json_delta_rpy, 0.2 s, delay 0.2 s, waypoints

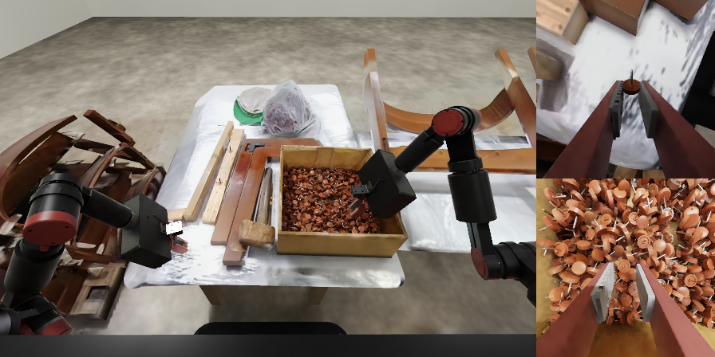R 471 -232 60, 1 34 -94, 100 -1 1, 21. L 380 224 34, 13 -35 -93, -94 -35 0, 14. Base. Head 0 47. Camera 104 -1 580, 68 1 -73, 0 -100 -1

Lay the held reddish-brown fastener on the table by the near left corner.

{"right": {"position": {"x": -2.0, "y": 0.0, "z": -4.0}, "rotation": {"roll": 0.0, "pitch": -0.2, "yaw": -0.2}}, "left": {"position": {"x": 0.0, "y": 0.0, "z": -6.0}, "rotation": {"roll": -0.2, "pitch": 0.1, "yaw": -0.3}, "grip": 0.00}, "base": {"forward": -0.1, "left": 0.0, "turn_left": -0.1}, "head": {"pan": 0.0, "tilt": -0.2}}
